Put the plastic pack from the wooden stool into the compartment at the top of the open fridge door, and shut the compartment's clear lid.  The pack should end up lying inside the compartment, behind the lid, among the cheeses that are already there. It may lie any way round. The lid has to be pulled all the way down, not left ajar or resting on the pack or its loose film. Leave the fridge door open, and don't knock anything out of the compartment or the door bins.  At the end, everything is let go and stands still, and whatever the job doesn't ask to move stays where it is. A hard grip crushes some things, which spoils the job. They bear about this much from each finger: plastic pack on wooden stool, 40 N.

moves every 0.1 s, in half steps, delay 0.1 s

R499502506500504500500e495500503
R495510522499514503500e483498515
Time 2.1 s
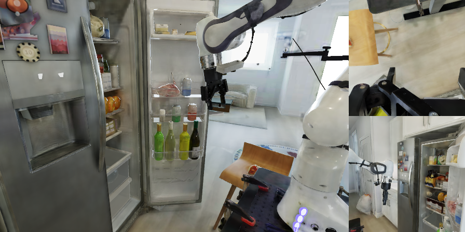C517 R552550444523597500426518435087e619453362

R491524550500532507500e463496535
R488542586499552513500e441494561
R489560625496572517500e421498592
R497582660496590519500e409504626
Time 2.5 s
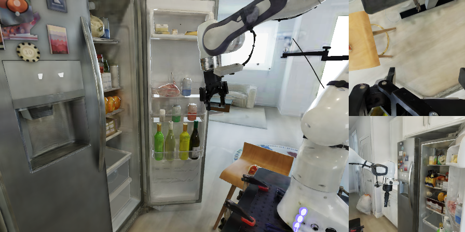C517 R552553450519598498417515447087e616453366

R512604693494606520500e407518657
R538628719494620520500e418534686
R572650738494634520500e438556709
R557616677494598513500e459550660
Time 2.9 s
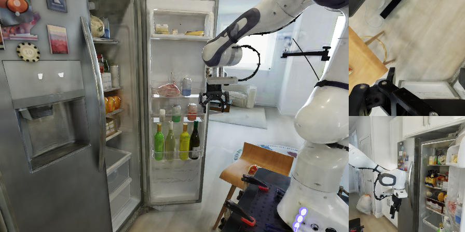C517 R557568476504599490400504496087e606454383

R582630680492604514500e483568669
R610648683493618516500e512588674
R662678698495640518500e540612685
R632642651494606513500e540592643
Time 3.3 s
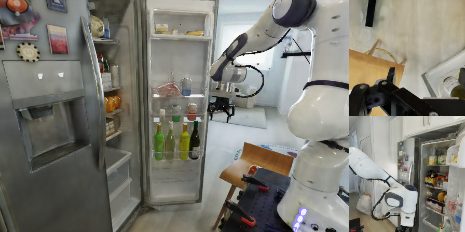C517 R574588502491599490414497551087e604463407

R664662638494610513500e562612640
R683674622494620513500e581626629
R634628593497594511500e565598592
R671650577497600511500e585614586
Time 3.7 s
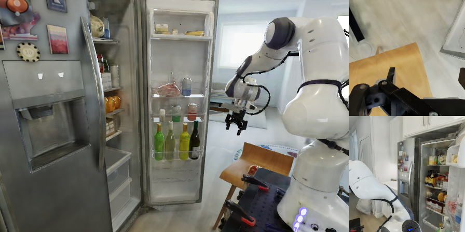C517 R599610519482598495451496587087e611476425

R689662561497608511500e597626576
R714676543496616512500e610638566
R657632529496584509500e585608546
R648628513498578508500e582606533
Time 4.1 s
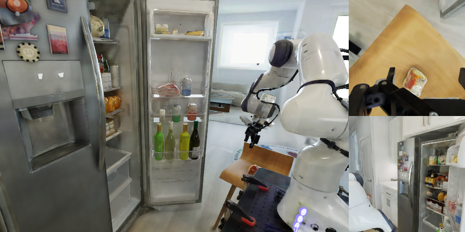C517 R633636525478597504507497600087e625493437

R624610510500574507500e572596521
R609596505500568507500e562584513
R583572505500552507500e549566510
R547542511501532506500e531544504
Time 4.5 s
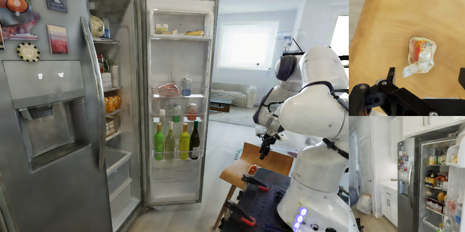C517 R654653522479597510540500592087e636506441

R516516521502518503500
R496500524504510502500
R491496522504508502500
R493496516504506502500
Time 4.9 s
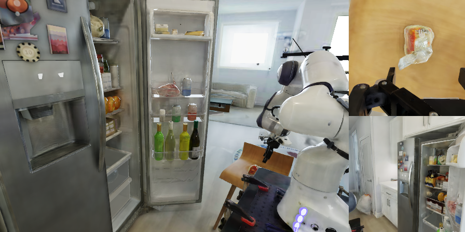C517 R659657522478597511548500588087e639510441

R499498513503506501500
R499500510
R500500507
hold
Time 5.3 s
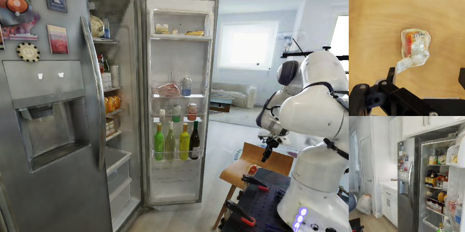C517 R658657524478597513550499587087e639510441

hold
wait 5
R482522504500498500500
R462544512500496500500
R447566517500494500500
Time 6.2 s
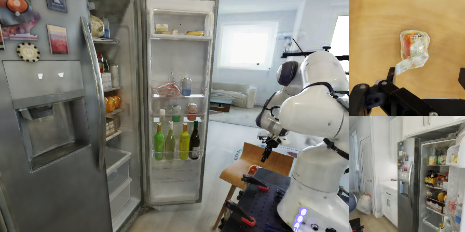C517 R657658524478597513550499587087e639512442

R456558516500494500500
R466568517
R477570517
R485572517
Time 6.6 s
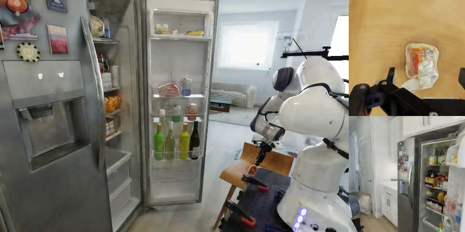C517 R650666525477597513548500588087e637518444

R486570516
R492550514
R493540516
R495532515
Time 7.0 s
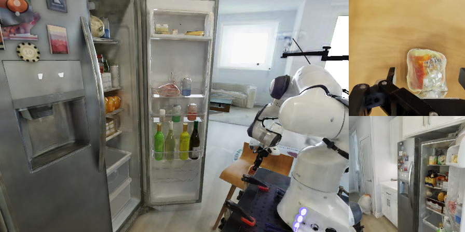C517 R647676527477596513548500588087e636527446

R496530512
R496528509
R495526508
R497520507
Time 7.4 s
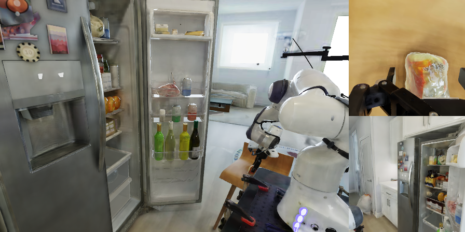C517 R646680528477596513548500588087e635532446

R497518507
R497518507
R497520507
R498516504
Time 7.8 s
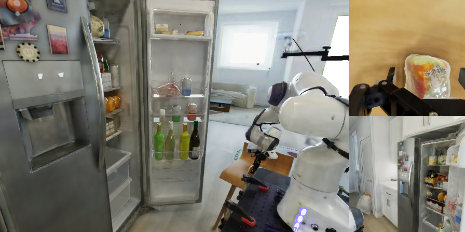C517 R646683528477596513548500588087e635535446

R499512503499498498460
R499506503499498498460
R501502502499498498460
R501500502499498498460
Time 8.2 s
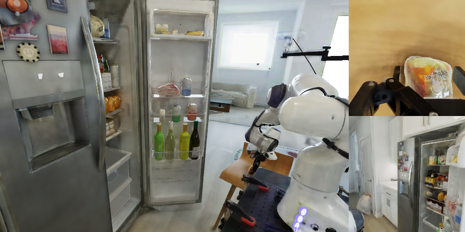C517 R645684529477596513548499588069e635536446

R500502500499498498460
R500504496497498499460
R500504496497498499460
R500502496497498499460
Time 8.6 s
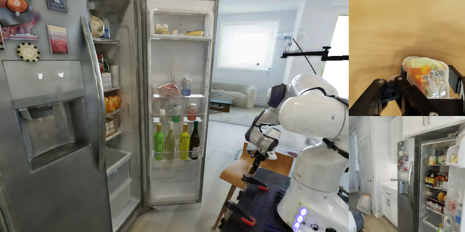C517 R645684529477596514548499588058e635536446

R500502496
R500502496
R500502496
R500502496
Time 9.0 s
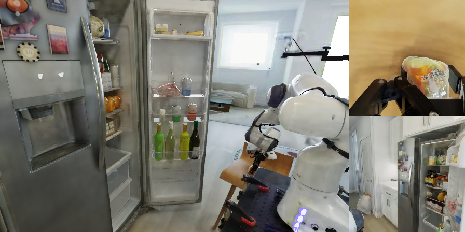C517 R645684529477596513548499588058e635536446

R500502496
R500502496
R500502496
R500502496
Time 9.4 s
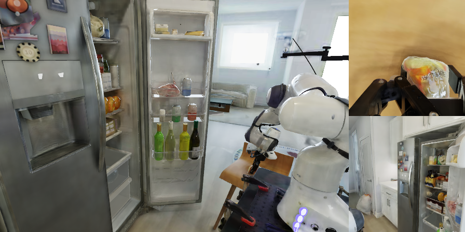C517 R645684529477597513547499588058e635536446

R500502496
R500502496
R500502496
R500502496
R501478497
R501454497
R498408497504488495490
R496362498508478490490
R493320500512466485490
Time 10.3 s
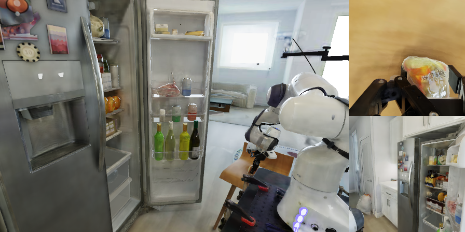C517 R645682529477597512546500589058e634534446

R493344497511472488490
R490338488513468487490
R481336481514464484490
R476326480517458482490
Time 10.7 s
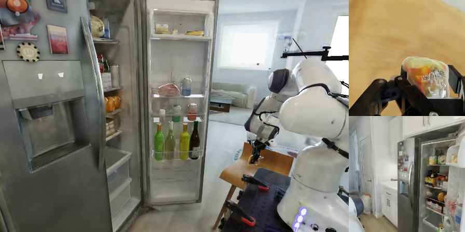C517 R644663532480597513533494594058e633518445

R479358482514468484490
R470352483515466486490
R463346483515462483490
R454332487519456481490
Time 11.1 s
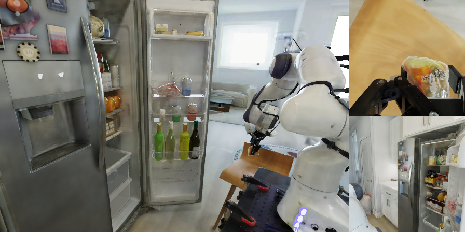C517 R639646532484598515518488598057e629502441

R463364486517466485490
R457358484517466485490
R453354485518462484490
R443342488522458482490
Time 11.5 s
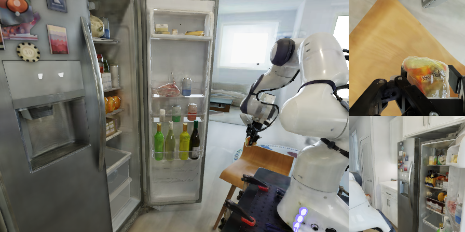C517 R632629532487598518501482598057e624489435

R433328490523454481490
R452364488519466486490
R451364486518466487490
R453362485519462486490
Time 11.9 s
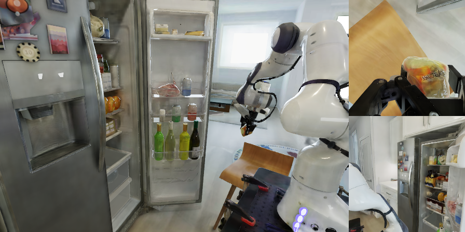C517 R622611534490597523482476595057e619478427

R443346488521458484490
R432332489523454483490
R447368484517466489490
R445366480517464489490
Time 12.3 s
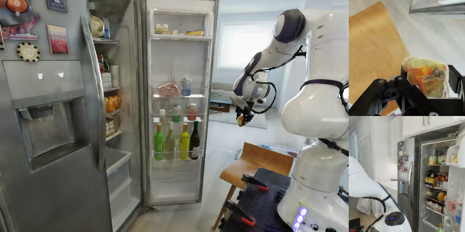C517 R614593535492595529465470589057e615470418

R443364481518462487490
R435350487519456486490
R424336488522454486490
R445370485517464489490
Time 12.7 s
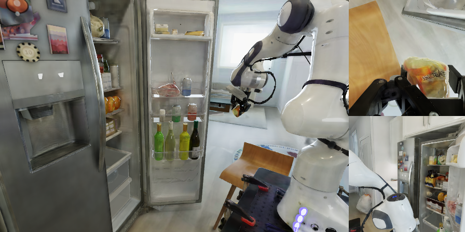C517 R605577536492594534449467580057e613464410

R447370484519464488490
R445368485520462487490
R433354488524458485490
R424340488525454484490
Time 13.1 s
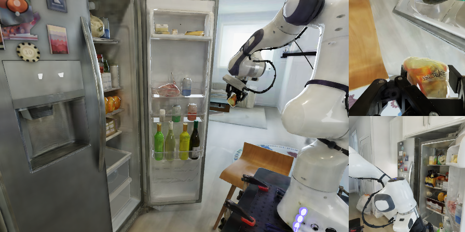C517 R596560536490592539436464568057e611459401

R421332491527454483490
R445370492522464486490
R446372494523466488490
R444368497525462487490
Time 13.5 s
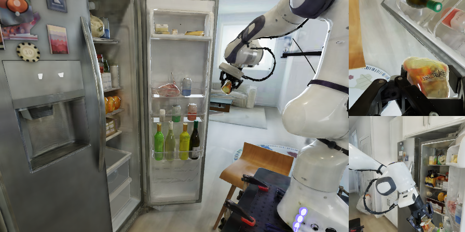C517 R585541536488588546424462552057e609456393

R432352500528458485490
R422336500531456485490
R419330499533456484490
R440372495526466489490
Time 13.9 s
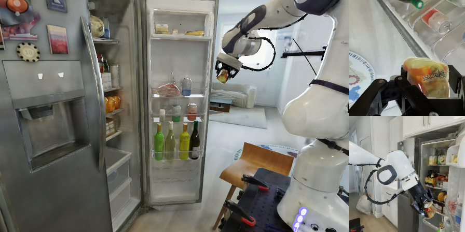C517 R576524537485583554414462534057e608455388

R441372497526466489490
R438368499529464486490
R427350501533460484490
R417336500537458484490
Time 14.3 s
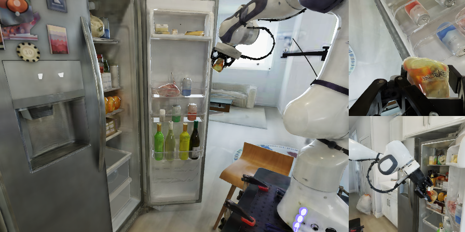C517 R568507538481578560408464517057e608454384

R439372496530466488490
R439370496532468487490
R435366498535466485490
R423346501542462483490
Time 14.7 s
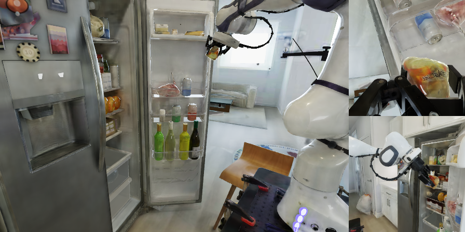C517 R558491538477571567405469499057e607454382

R416332501548460482490
R436368500536470487490
R437368502538472486490
R434362504543470482490
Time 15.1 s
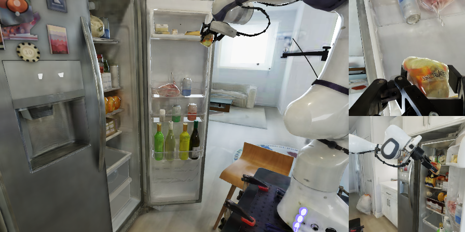C517 R548473538471562573405477481057e606454382

R424344507551468480490
R425350509549470481490
R431364510546474483490
R448394511538480486490
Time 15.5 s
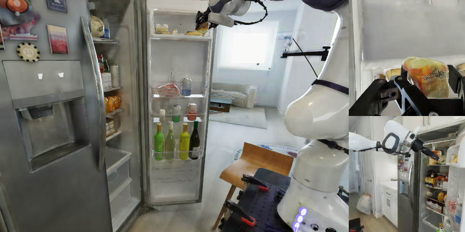C517 R539456538466551579406489467057e605454382

R460414511530484488490
R473438510524488492490
R481450507520490494490
R484458505516492495490
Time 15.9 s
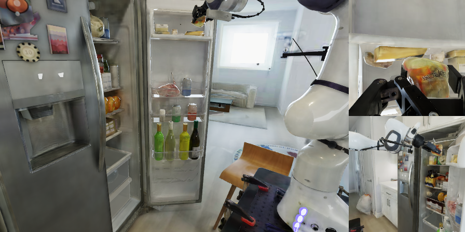C517 R535449539464546581408495461057e604454384

R487460501516492495490
R486460500514492496490
R486462497514494496490
R488468496512494497490
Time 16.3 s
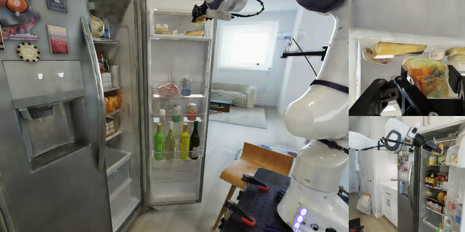C517 R534447540463544582408498460057e604455385

R492480498509496499490
R500492500
R504498502
R504502502
